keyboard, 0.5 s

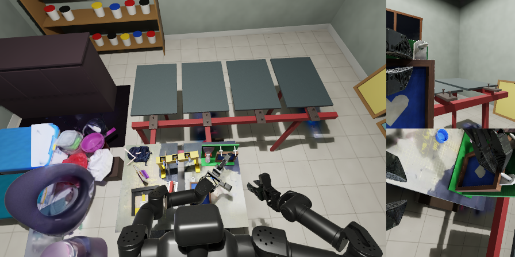R 340 1190 262, -19 82 54, 94 0 34, 31. L 222 1165 444, 62 0 78, 1 100 0, 12. Camera 1351, -2 88 48, 100 2 0

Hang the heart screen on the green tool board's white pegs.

L> w10 x12
